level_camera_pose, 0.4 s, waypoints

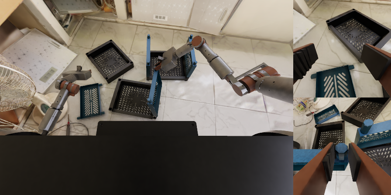R 68 670 493, -68 73 -2, 18 19 97, 20. L -465 742 508, -1 67 74, 100 1 0, 72. Base. Head 0 68. Camera 941, 0 93 37, 100 0 0
R517668373432573498518519597020 L384686377499567574600501500072 B500500500 E500500

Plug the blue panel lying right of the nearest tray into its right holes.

R517668374432573498518519597000 L384685377499567575600501500072 E500499
